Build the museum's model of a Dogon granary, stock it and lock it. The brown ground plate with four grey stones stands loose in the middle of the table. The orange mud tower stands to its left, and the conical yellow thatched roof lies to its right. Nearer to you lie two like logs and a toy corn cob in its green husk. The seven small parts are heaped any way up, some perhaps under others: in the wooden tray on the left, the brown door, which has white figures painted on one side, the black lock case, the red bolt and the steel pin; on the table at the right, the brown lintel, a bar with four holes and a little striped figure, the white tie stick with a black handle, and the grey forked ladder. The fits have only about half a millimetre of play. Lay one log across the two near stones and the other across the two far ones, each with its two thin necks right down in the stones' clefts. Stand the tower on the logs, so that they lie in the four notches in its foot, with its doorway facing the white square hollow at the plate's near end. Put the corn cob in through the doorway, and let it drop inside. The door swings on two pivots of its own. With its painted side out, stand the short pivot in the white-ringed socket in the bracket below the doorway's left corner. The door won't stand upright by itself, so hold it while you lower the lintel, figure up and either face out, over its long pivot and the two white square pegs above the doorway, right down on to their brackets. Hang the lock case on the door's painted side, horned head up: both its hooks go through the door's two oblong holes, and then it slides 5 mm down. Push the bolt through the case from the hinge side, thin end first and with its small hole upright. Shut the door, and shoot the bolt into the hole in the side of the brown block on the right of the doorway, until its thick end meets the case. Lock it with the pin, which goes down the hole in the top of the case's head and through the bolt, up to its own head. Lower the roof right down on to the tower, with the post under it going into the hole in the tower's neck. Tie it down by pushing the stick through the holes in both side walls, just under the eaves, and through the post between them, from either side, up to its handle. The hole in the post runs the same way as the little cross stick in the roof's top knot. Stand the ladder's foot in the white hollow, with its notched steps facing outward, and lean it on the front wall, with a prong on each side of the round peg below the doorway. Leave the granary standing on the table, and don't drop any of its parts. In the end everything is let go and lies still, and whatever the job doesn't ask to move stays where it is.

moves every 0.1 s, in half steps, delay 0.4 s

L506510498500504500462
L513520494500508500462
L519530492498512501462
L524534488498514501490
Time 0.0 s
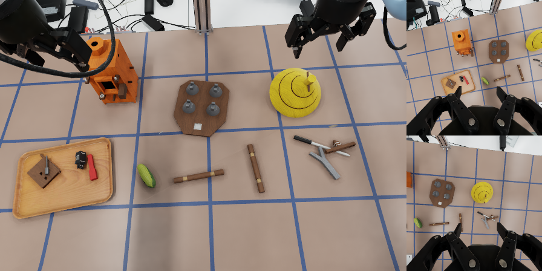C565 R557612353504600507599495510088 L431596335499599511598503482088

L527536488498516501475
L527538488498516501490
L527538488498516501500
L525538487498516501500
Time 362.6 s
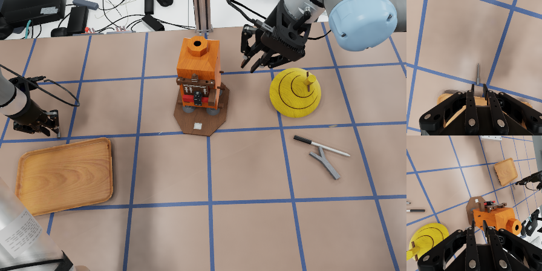C565 R522631362456590500414458529025 L366689349500600500596500528026

L500528497
L500520497
L500514497
L500508497
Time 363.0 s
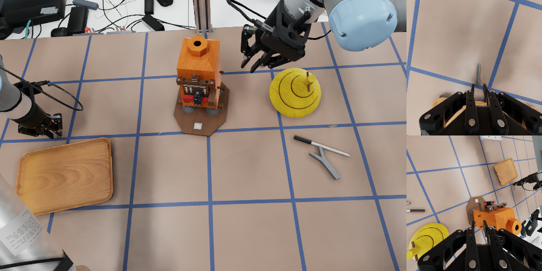C565 R522631362456590500414458529025 L366694349500600501596500528026

L502506499497500500474
L500502500499500498474
L500500500499500498474
hold
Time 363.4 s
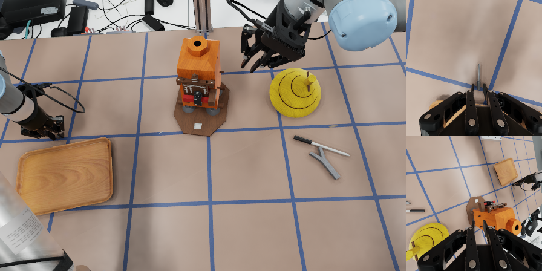C565 R522631362456590500414458529025 L366697349500600501596500528026

L500498503500500500486
L498498501500500500491
L500498500501500502491
L500498500501500502491
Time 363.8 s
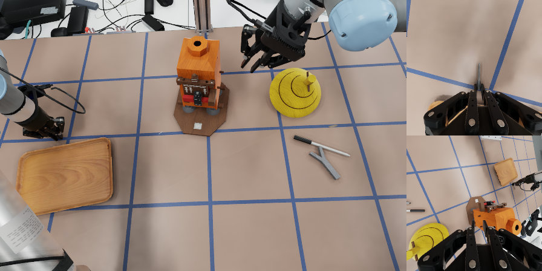C565 R522631362456590500414458529025 L366698348500600500596500528012

hold
hold
hold
hold
L500474500
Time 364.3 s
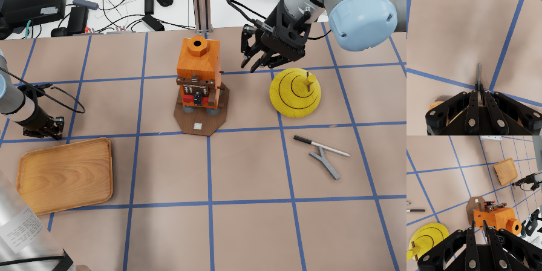C565 R522631362456590500414458529025 L366698348500600500596500528010

L500450500
L500426500
L500410503
L500426503
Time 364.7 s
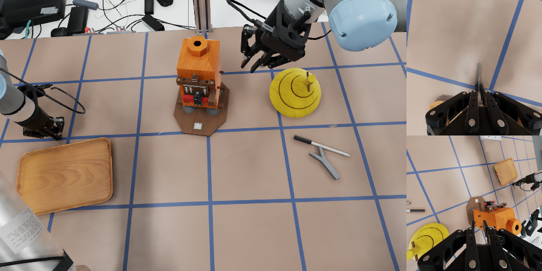C565 R522631362456590500414458529025 L366697348500600500596500528010

L500448503
L500470500
L500486500
L500494500
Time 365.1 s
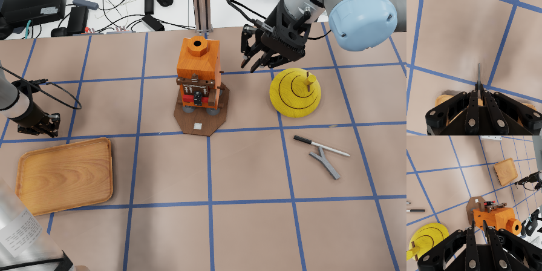C565 R522631362456590500414458529025 L366690348500600500596500528010

hold
L498504501
L498506501
L500506500
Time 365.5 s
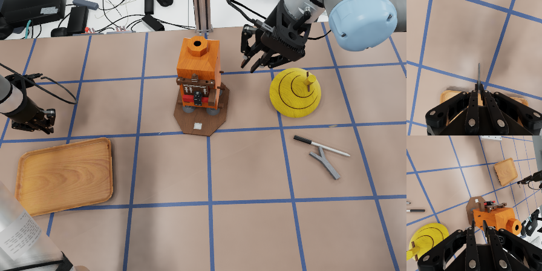C565 R522631362456590500414458529025 L366685348500600500596500528010

L500506500
L500506500
L500506500
L500504497
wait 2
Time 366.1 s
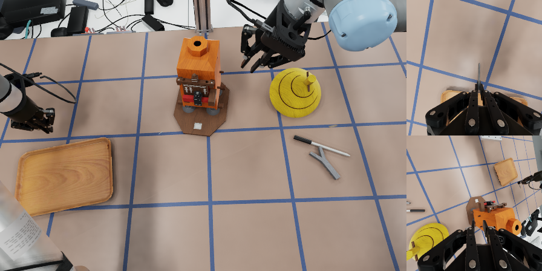C565 R522631362456590500414458529025 L366684349500600500596500528010

hold
hold
hold
hold
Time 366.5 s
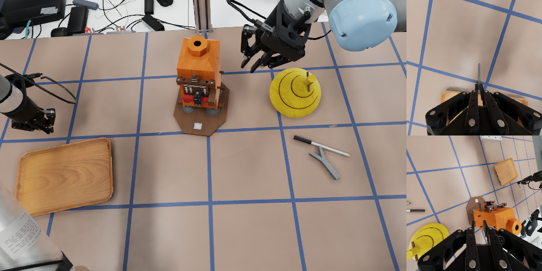C565 R522631362456590500414458529025 L366685348500600500596500528010

L510492502501510502491
L521486503504518505491
L531480506508526506491
L534478506509528508491
L536476506509530508491
L538476505511532509491
L541476505509534511491
L535478505509532511491
L537478503509532511491
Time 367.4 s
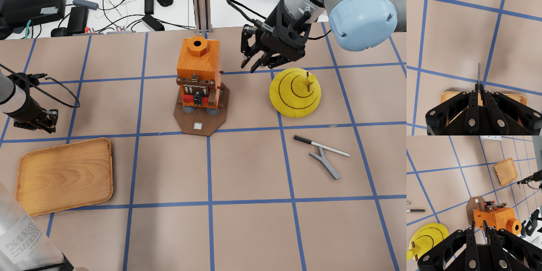C565 R522631362456590500414458529025 L369683349498600502598501519010

L538478505509534511491
L539476504510534512491
L537480503509530511491
L537478503509532511491
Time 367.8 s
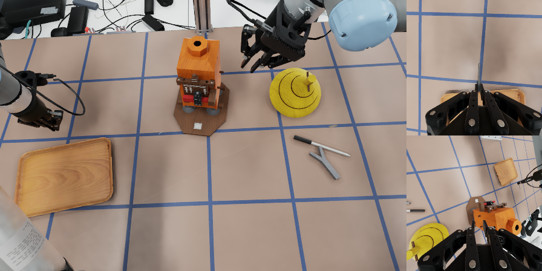C565 R522631362456590500414458529025 L373681349495600506600505506010

L539478504509532511491
L541478502510536512491
L535480502509530511491
L537480503509532511491
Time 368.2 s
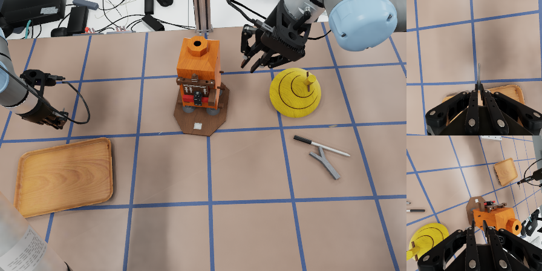C565 R522631362456590500414458529025 L378679349492599511599509493010

L537480503510532512491
L539480504510534512491
L534482503509530511491
L537482503509530514491
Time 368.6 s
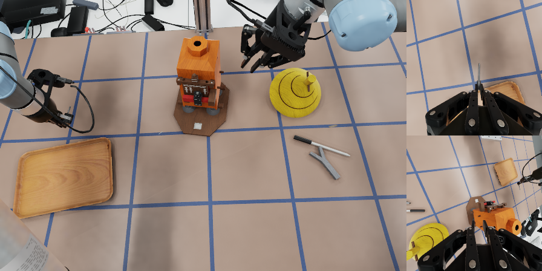C565 R522631362456590500414458529025 L382676349489598516597514480010

L538482502509532514491
L541480502510536515491
L535484502507530512491
L535484502509530514491
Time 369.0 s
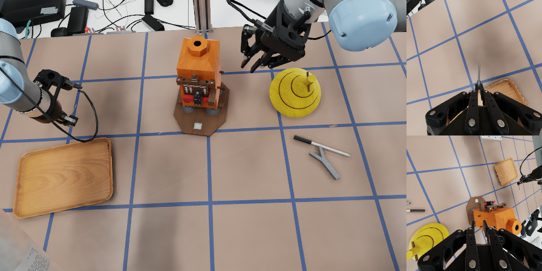C565 R522631362456590500414458529025 L387674350487597521593519468010

L538482502509532514491
L541482502510534515491
L534484503507528512491
L535484502509530514491
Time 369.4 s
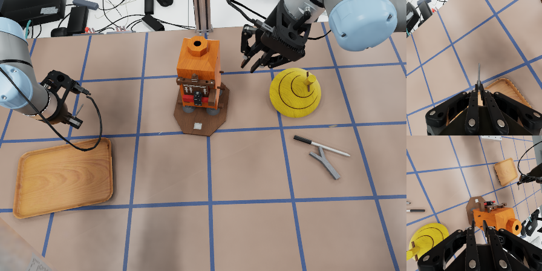C565 R522631362456590500414458529025 L391673350485595526586525457010

L537484503510532515491
L541482502511534517491
L533484501509528514491
L535484502507530515491
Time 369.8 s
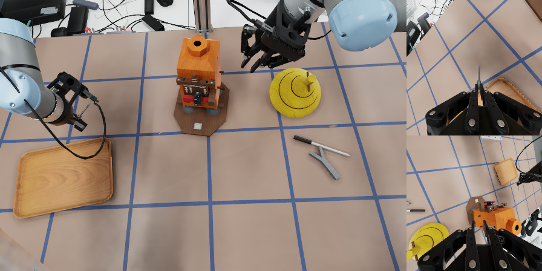C565 R522631362456590500414458529025 L395671350484594532579532447010

L535484502508530516491
L541482502510534518491
L533486501509528514491
L535484502508528516491
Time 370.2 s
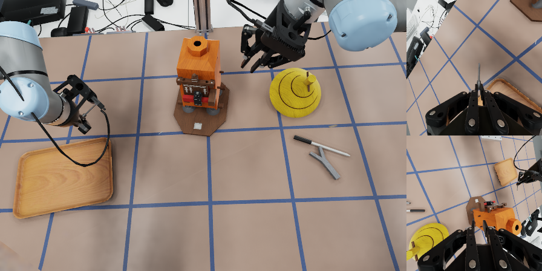C565 R522631362456590500414458529025 L400669350483591537569538439010

L537484503508530516491
L539482504510532518491
L545482504511536519491
L545480504512538521491
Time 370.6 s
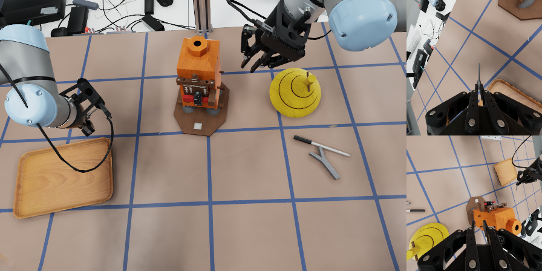C565 R522631362456590500414458529025 L404668350482589542558544432010

L548480504512538524491
L548480504512538524491
L548480504512538524491
L548480504512538524491
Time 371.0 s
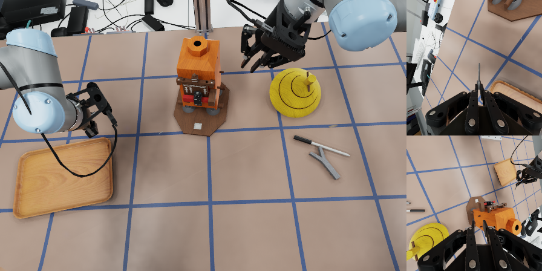C565 R522631362456590500414458529025 L408666351482586548546551427010

L537484503510528518491
L538484502511528519491
L538484502511528519491
L542482504511530522491
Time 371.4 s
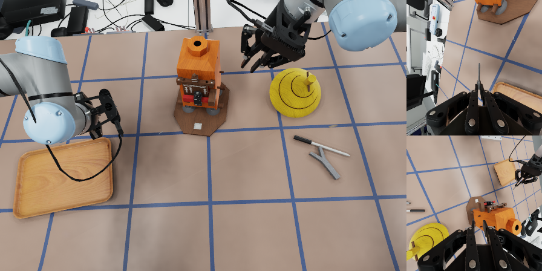C565 R522631362456590500414458529025 L414664351482582555529558424010

L534484503510524518491
L537484503510526518491
L537482503511526519491
L542482504511530522491
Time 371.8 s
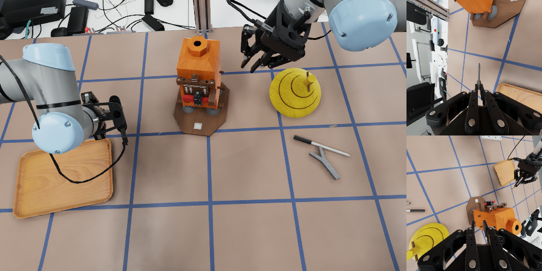C565 R522631362456590500414458529025 L419662351483578561514563423010

L534484503510524518491
L537484503510524521491
L538482505511526522491
L542482504512528524491
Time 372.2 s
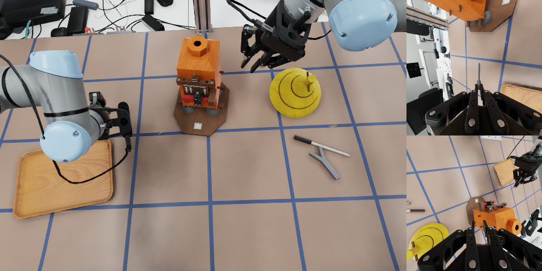C565 R522631362456590500414458529025 L423660352484574565500566425010

L537484503511524519491
L537482503511524519491
L539482504512524521491
L542480504512526524491
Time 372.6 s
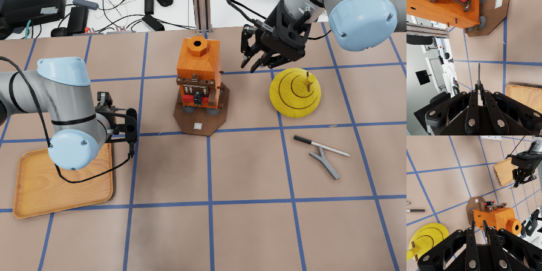C565 R522631362456590500414458529025 L427659352485570570487569429010

L537482503512522521491
L538482505511524522491
L539482504512524524491
L542480504512524524491
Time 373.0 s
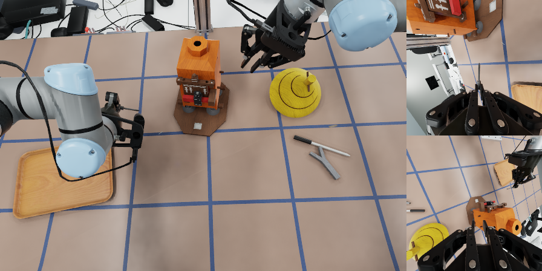C565 R522631362456590500414458529025 L432657352487565575473570434010

L539482504512522521491
L539482504512522521491
L541480505514522523491
L542480504515524524491
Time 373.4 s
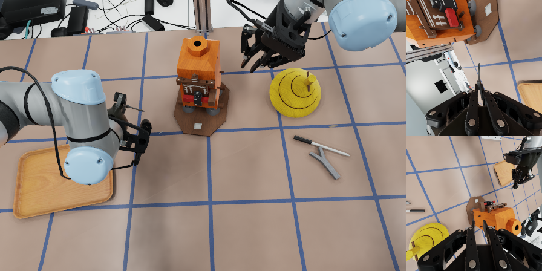C565 R522631362456590500414458529025 L436655353488560579460570440010

L539480504514520523491
L541480502514520523491
L542480504514520523491
L545478504513522525491
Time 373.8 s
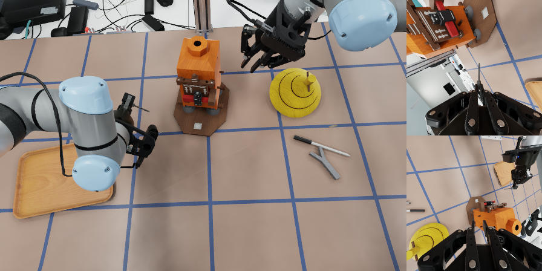C565 R522631362456590500414458529025 L441653353491555583449569448010

L542480504514520523491
L542478504515520524491
L544478502515520524491
L544478502516520526491
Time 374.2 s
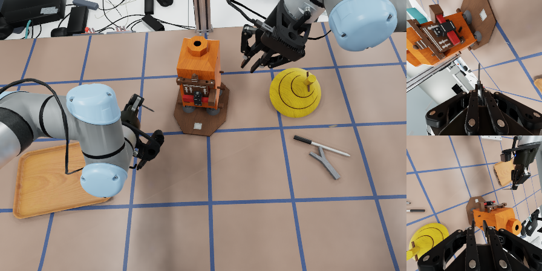C565 R522631362456590500414458529025 L446651354493550586438566457010

L544478502515518524491
L544478502515518524491
L544476502515518524491
L547476503516518526491
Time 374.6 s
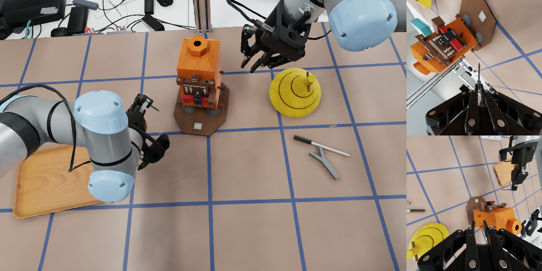C565 R522631362456590500414458529025 L451649354496544590428561466010

L547476503516518526491
L547476503516516526491
L547476503516516526491
L545478501516516526491
